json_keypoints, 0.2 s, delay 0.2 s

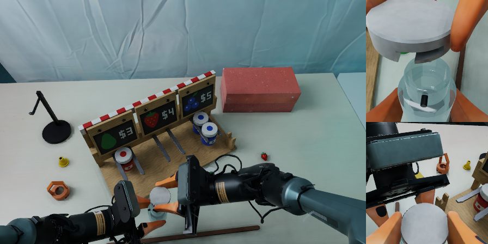R 210 -9 178, 9 90 -43, 100 -9 3, 45. L 199 7 103, 30 -82 -49, -94 -33 -2, 46. Camera -13 -46 746, 59 -3 -80, -5 -100 0
{"right": {"points": [198.9, -116.6, 228.8, 177.5, -5.7, 176.8, 242.6, -11.5, 178.7]}, "left": {"points": [163.2, 104.9, 162.2, 167.6, -4.0, 102.3, 229.7, 17.7, 103.4]}}

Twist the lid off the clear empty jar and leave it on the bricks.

{"right": {"points": [232.3, -146.8, 234.1, 248.5, -39.2, 182.7, 267.9, -43.7, 183.1]}, "left": {"points": [162.4, 103.6, 161.9, 189.7, 2.6, 102.3, 208.8, 9.6, 102.7]}}
